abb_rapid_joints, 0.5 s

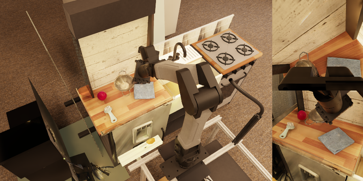R joints -7 94 56 -10 -10 29, 403 2 76, 68 9 -73, -36 -82 -44, 4. Camera -165 321 860, 53 -31 -79, -50 -86 0
MoveAbsJ [-6.8,94.2,56.3,-10.2,-9.7,29.2], vmax, fine, tool0;
g_MoveTo 4.1;

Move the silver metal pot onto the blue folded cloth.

MoveAbsJ [-3.0,77.6,45.8,-3.6,-3.2,-5.1], vmax, fine, tool0;
g_MoveTo 0.0;
